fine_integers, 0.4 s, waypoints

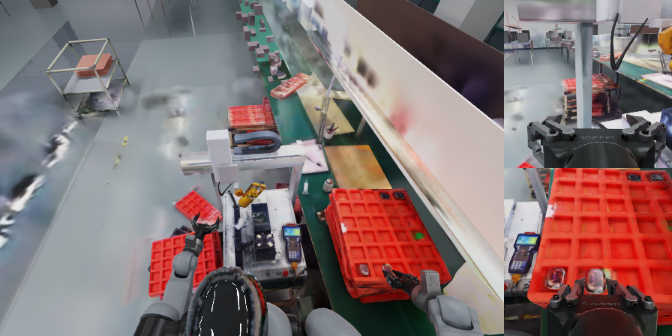R 240 -547 316, 62 2 -79, 4 -100 1, 34. L 540 215 192, 95 -16 -26, -17 -99 0, 102. Camera -61 -50 1282, 64 4 -76, 3 -100 -2
24036,-54731,31625,-29648,-645,-10229,3435,54037,21477,19162,24074,-2029,18504,10180

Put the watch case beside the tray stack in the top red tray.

24771,-54261,30642,-29594,-675,-10209,2204,54037,21477,19162,24074,-2029,18504,10180
